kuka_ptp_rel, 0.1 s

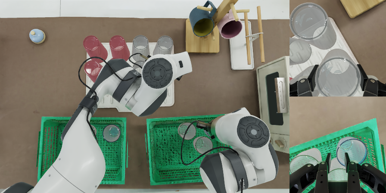R joints 2 -16 15 -143 1 125 33, 409 -287 110, -2 -7 -100, -27 -96 8, 31. L joints -48 42 6 -67 -1 128 -9, 653 -111 134, 29 -17 -94, -51 -86 0, 69. Camera 453 -16 879, 11 -2 -99, -1 -100 2

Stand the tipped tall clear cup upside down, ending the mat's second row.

R: PTP_REL {A1 -0.12, A2 0.79, A3 0.07, A4 -0.65, A5 -0.23, A6 1.42, A7 0.13}
R: GRIP(31.4)
L: PTP_REL {A1 -0.01, A2 0.04, A3 -0.01, A4 -0.25, A5 0.01, A6 0.28, A7 -0.02}
L: GRIP(28.9)
